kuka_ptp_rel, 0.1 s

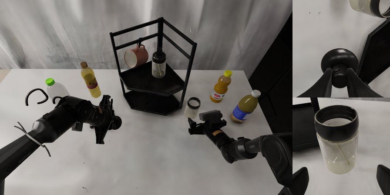R joints 11 109 -29 -12 -50 5, 403 -203 60, 85 28 -45, 30 -95 -1, 89. L joints -23 81 -58 -7 46 -103, 309 159 173, 37 -21 -91, 92 -5 38, 22. Camera 2 1 717, 62 5 -79, 5 -100 -3

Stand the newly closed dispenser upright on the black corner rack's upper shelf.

R: PTP_REL {A1 0.05, A2 0.42, A3 -0.24, A4 0.03, A5 -0.31, A6 -0.25}
R: GRIP(89.9)
L: PTP_REL {A1 0.14, A2 0.12, A3 -0.22, A4 0.26, A5 0.59, A6 -0.53}
L: GRIP(18.4)
